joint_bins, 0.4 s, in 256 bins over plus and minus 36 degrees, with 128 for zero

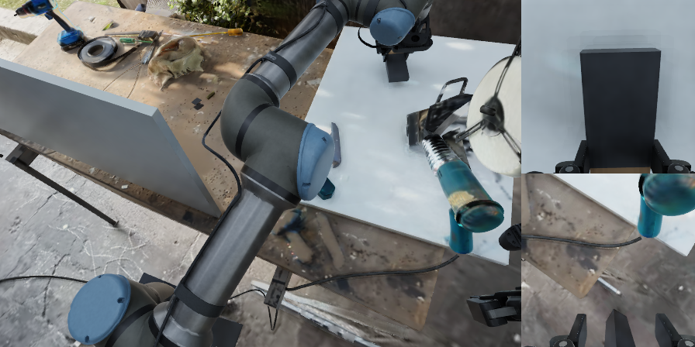R joints -21 -47 -135 -80 85 38, 232 -217 208, 15 9 -98, 51 -86 0, 62. L joints -107 -162 -17 -79 97 146, 874 16 58, 20 8 -98, -30 95 1, 52. Camera 79 0 753, 40 32 -86, 36 -92 -18

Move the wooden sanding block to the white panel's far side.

128 128 128 128 128 128 179 129 128 127 129 126 129 36
